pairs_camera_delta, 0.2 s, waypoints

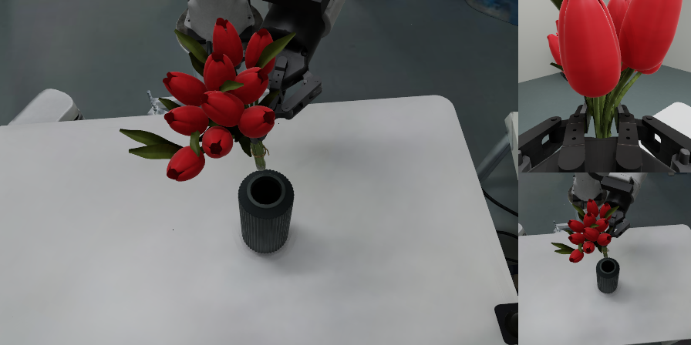R -16 -60 539, -42 88 -20, -89 -36 28, 28. Camera 873, 0 -47 -88

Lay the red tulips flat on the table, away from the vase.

position x=-36 y=-7 z=+5 rotation rx=+6.5 ry=+9.1 rz=+5.2 grip=-27
